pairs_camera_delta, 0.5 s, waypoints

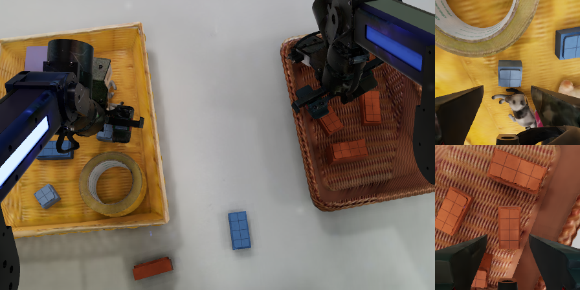R 205 -67 787, 9 41 91, -88 47 -12, 51. L -202 -32 778, 2 10 99, -99 -12 3, 55. Camera 802, 0 -26 -97

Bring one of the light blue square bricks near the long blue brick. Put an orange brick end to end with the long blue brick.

R: position x=+0 y=+9 z=+15 rotation rx=+0.0 ry=+0.0 rz=-0.1 grip=-1 | L: position x=-1 y=+10 z=+26 rotation rx=-0.3 ry=+0.0 rz=+0.0 grip=-1
